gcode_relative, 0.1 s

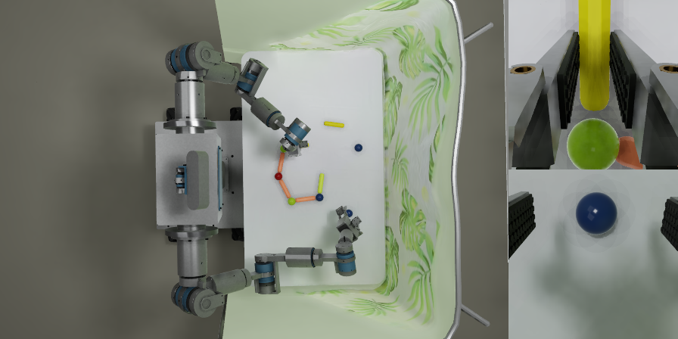R 602 -170 69, 28 21 -94, 59 -80 0, 74. L 396 120 21, 22 3 -98, 15 -99 1, 18. Camera 163 26 1991, 2 0 -100, 100 -2 2

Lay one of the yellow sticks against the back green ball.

T1 G91 G1 X0.0 Y0.0 Z0.0 A0.0 B0.0 C0.0 S74.9
T2 G91 G1 X-1.2 Y0.0 Z0.1 A0.0 B0.0 C-0.1 S10.6
